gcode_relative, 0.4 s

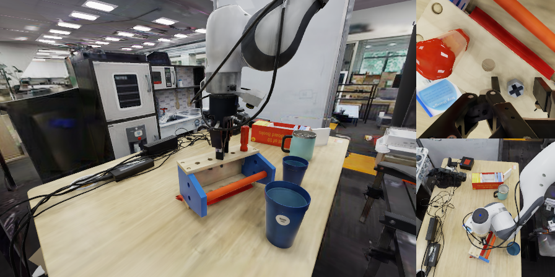R 573 227 131, 0 0 -100, -30 95 0, 44. Camera 313 604 342, 60 -72 -34, -77 -64 -1

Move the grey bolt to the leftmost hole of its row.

G91 G1 X1.8 Y-0.8 Z2.3 A0.1 B0.0 C-0.3 S30.4
